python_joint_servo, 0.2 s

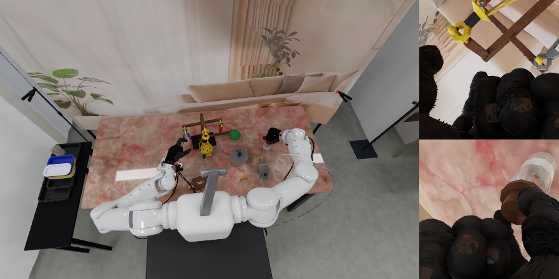R joints -35 -30 19 -48 -89 -40 -39, 525 -465 123, -2 0 -100, -78 -63 2, 25, tips 13 -126 198, 8 -166 197, 8 -122 130, 21 -120 123, 32 -118 111. L joints 73 -32 -31 -122 -6 10 46, 428 73 307, 34 -94 5, 94 34 0, 47, tips -17 113 192, -15 175 195, -1 122 125, 9 123 120, 18 125 101. Camera -197 -17 1426, 50 -3 -86, -9 -100 -2
right.servo_j([-0.608, -0.529, 0.326, -0.832, -1.558, -0.693, -0.684])
right.gripper.move(0.025)
right.move_thumb(0.013, -0.126, 0.198)
right.move_index(0.008, -0.166, 0.197)
right.move_middle(0.008, -0.122, 0.130)
right.move_ring(0.021, -0.120, 0.123)
right.move_little(0.032, -0.118, 0.111)
left.servo_j([1.272, -0.556, -0.539, -2.124, -0.105, 0.183, 0.802])
left.gripper.move(0.047)
left.move_thumb(-0.017, 0.113, 0.192)
left.move_index(-0.015, 0.175, 0.195)
left.move_middle(-0.001, 0.122, 0.125)
left.move_ring(0.009, 0.123, 0.120)
left.move_little(0.018, 0.125, 0.101)

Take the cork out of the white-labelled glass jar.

right.servo_j([-0.606, -0.524, 0.328, -0.839, -1.556, -0.694, -0.681])
right.gripper.move(0.012)
right.move_index(0.008, -0.167, 0.198)
right.move_middle(0.008, -0.122, 0.129)
left.gripper.move(0.050)
left.move_index(-0.015, 0.174, 0.195)
